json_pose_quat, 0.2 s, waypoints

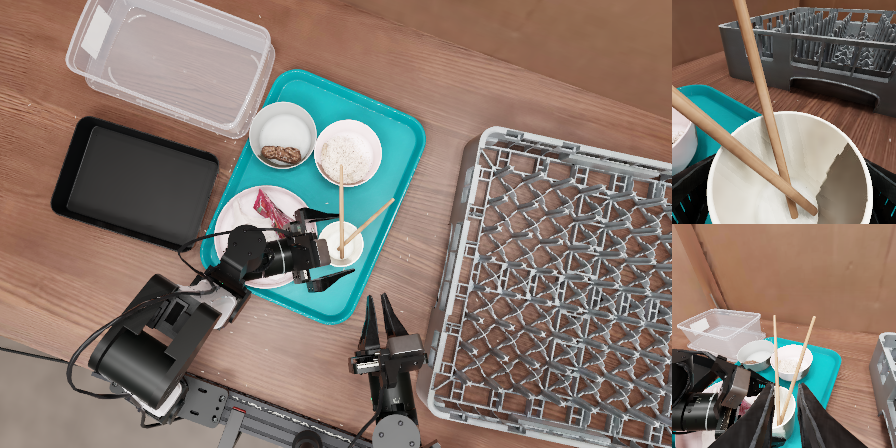R 276 -21 239, 87 46 -15, 45 -88 -13, 18. L 340 56 69, 50 -82 -27, -85 -53 1, 93. Camera 318 55 1034, 5 2 -100, 34 -94 0
{"right": {"position": [0.276, -0.021, 0.239], "rotation": [0.199, -0.748, -0.134, -0.619], "gripper": 0.018}, "left": {"position": [0.340, 0.056, 0.069], "rotation": [0.296, 0.698, -0.387, 0.525], "gripper": 0.093}}

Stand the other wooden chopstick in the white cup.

{"right": {"position": [0.276, -0.021, 0.238], "gripper": 0.019}, "left": {"position": [0.338, 0.061, 0.075], "rotation": [0.295, 0.691, -0.391, 0.531]}}
